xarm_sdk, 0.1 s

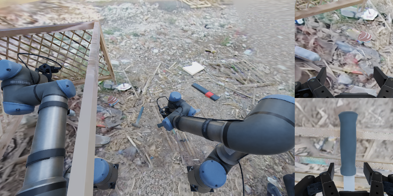R 401 -141 52, 0 0 -100, 92 40 0, 58. L 372 532 416, 49 0 -87, 1 -100 1, 87. Camera -102 22 920, 65 3 -76, 3 -100 -1
right.set_servo_cartesian([400.8, -140.7, 52.5, -179.9, -0.2, 113.6])
right.set_gripper_position(559)
left.set_servo_cartesian([371.8, 531.6, 416.5, 179.2, -29.1, 1.0])
left.set_gripper_position(847)

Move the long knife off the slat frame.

right.set_servo_cartesian([399.8, -139.9, 36.6, -179.9, -0.2, 113.5])
right.set_gripper_position(565)
